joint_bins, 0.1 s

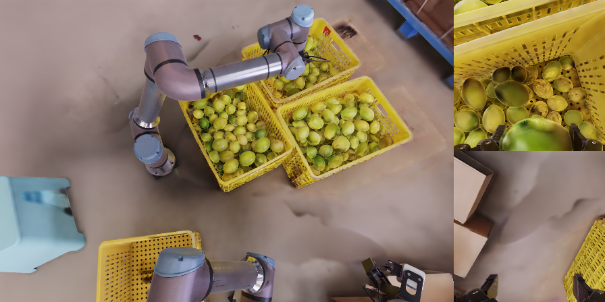R joints 45 -126 110 -93 -69 -40, 376 -440 429, 48 2 -87, 0 100 2, 88. L joints 75 -61 66 -100 -92 -80, 727 320 260, 8 -5 -100, -91 41 -10, 76. Camera 89 -85 1158, 19 27 -95, 82 -57 0

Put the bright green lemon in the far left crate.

128 128 128 128 128 128 255 128 138 120 127 126 127 101
